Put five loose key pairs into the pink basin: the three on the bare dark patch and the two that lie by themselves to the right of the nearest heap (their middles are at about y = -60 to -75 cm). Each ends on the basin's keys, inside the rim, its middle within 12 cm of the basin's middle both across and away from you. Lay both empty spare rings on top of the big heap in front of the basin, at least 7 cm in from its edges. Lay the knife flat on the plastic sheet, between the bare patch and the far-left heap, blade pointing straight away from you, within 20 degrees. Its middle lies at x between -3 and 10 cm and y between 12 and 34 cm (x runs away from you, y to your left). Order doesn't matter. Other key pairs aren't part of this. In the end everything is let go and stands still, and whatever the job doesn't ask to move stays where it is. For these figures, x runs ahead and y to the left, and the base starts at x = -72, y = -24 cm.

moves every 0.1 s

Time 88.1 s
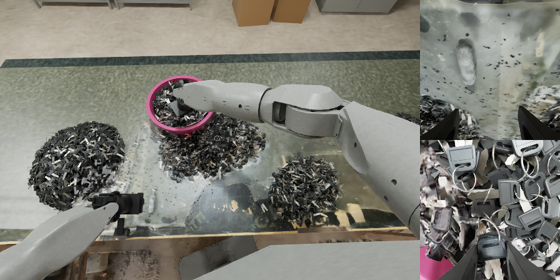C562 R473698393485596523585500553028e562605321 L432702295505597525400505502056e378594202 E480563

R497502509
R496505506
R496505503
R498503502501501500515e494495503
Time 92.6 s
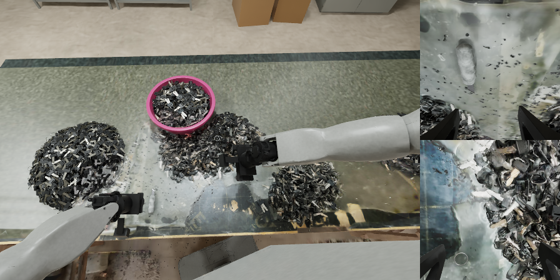C562 R529698324469594511492486599089e639593304 L432702295505597525400505502056e378594202 E480563

R531510466499488493500
R525503476500488495500e517501483
R523500481501488495500e518503480
R526505475501488494500e518503480
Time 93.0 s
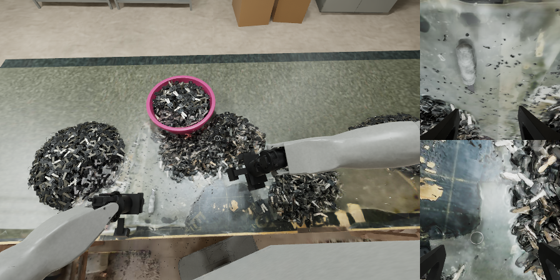C562 R535698318473596509476484596089e643592300 L432702295505597525400505502056e378594202 E480563

R535516458497490494500
R532517462497492495500
R527512473499493497500
R521514480500496496500e512509479
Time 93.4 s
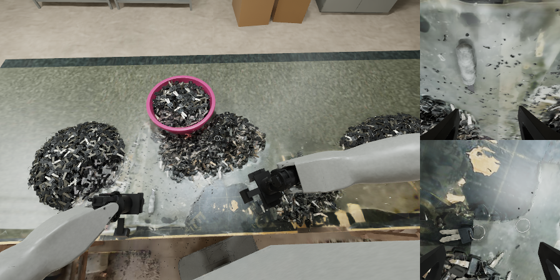C562 R548704302480598502462490592089e649592294 L432702295505597525400505502056e378594202 E480563

R518517482500499496500e509515477
R518522478499500495500e507517478
R520524472497499494500e505515481
R517519477497500496500
